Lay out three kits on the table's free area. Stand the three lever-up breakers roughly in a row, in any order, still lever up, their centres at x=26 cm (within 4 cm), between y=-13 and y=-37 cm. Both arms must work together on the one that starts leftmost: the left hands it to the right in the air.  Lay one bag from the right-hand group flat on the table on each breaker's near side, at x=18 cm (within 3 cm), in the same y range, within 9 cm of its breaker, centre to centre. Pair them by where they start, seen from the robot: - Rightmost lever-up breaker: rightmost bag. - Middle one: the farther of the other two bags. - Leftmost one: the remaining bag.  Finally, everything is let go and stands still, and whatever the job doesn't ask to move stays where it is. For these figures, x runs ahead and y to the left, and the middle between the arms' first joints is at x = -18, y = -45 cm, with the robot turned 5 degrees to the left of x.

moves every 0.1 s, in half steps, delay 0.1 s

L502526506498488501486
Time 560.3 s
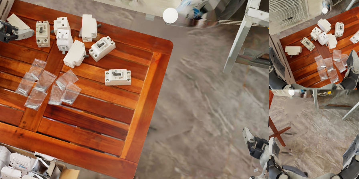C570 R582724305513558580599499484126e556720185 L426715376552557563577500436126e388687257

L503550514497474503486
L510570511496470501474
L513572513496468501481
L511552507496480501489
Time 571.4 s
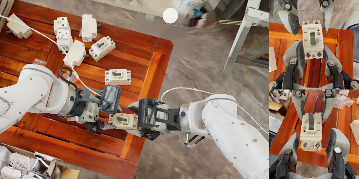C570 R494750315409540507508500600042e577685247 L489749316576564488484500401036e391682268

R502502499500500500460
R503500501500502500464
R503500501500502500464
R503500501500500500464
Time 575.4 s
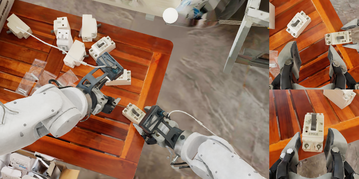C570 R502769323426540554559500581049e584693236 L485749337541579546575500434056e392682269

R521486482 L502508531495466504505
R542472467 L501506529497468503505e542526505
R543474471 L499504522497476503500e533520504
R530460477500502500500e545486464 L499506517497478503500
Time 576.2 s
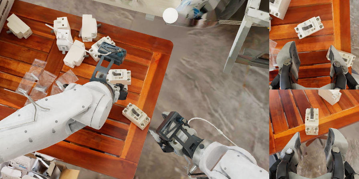C570 R516755315432543560566499576049e600687223 L486752345518583553595500468060e407689272

R561476467494522496500 L499506522496476501500
R536484475495512497500 L497504516499484503500e528516495
R536484475496512499500 L499502515499484503500e532518494
R552480474495520497500 L496508514494476500500
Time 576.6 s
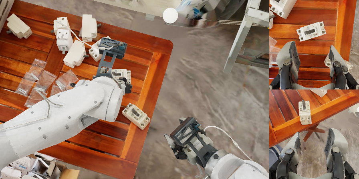C570 R526751311441546566574500567049e607682214 L487752348511584553598501480060e414691273

R558482472494522496500 L497508516494476500500
R534486476497514497500e516492459 L498504518498484501500
R527488480497510499505e511496465 L496502514498486501500e529512492
R528490482496510499505 L494502513498486501500e530516490
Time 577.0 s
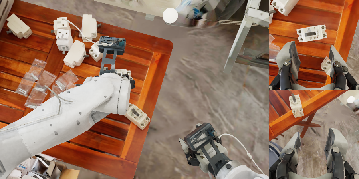C570 R536749306451550571582499557050e611679207 L487753350504585552600500492060e420693273

R527490487497510499500 L496506508496486499500
R521492487498508501500 L494508506496488501500
R515494489498506501500 L494502508498492501500
R514496491 L494500508500492500500e521514487
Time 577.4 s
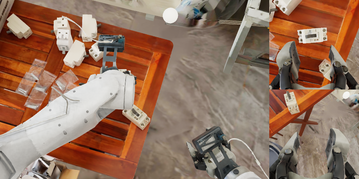C570 R541747304456551573586500552053e613677203 L488754351501586551600500498060e424695272

R512496492497504499500 L494502506499492503500e526518483
R512496492497506499500 L497508499496492499500
R510494492 L495506504497494499500
R510496492500504500500 L493504504498494501500
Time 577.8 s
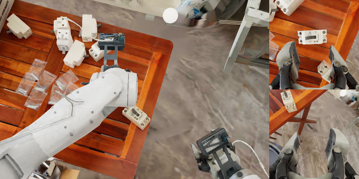C570 R543747303458552574587500549053e613676201 L488754352499586550600500502060e428697270

R507498496 L494504502e515508489
L497500503e513508489
L495506497
L492504501
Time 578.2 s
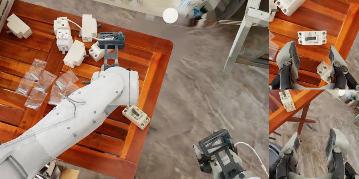C570 R544747303459552575588499548053e614676200 L488754352499587550600500503060e430697269

L494504500
L494502500
L494502500
L494502502
L492502503500498500505
L492502501
L494502500
